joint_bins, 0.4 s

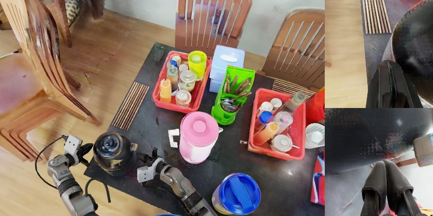R joints -36 -1 32 15 -51 -5 27, 317 124 130, 49 82 -30, 55 -3 83, 0. L joints -46 52 21 64 3 9 -73, 350 316 132, 68 -48 -56, -50 -86 13, 0. Camera 59 16 1079, 44 2 -90, 3 -100 -1

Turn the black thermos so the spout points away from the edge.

108 143 130 150 134 131 137 0 115 128 124 160 129 102 110 0
